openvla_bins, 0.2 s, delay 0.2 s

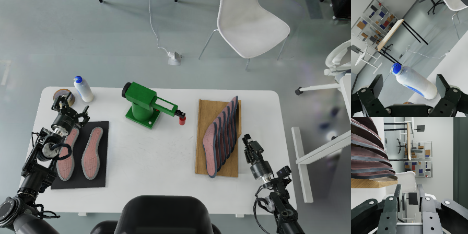R 293 89 1086, -29 -84 45, 4 -48 -88, 27. L -406 -73 1105, 20 -76 62, 62 59 52, 87. Camera 1179, 2 -40 -92

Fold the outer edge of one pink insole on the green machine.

125 142 126 130 136 119 75 128 132 128 120 130 127 255
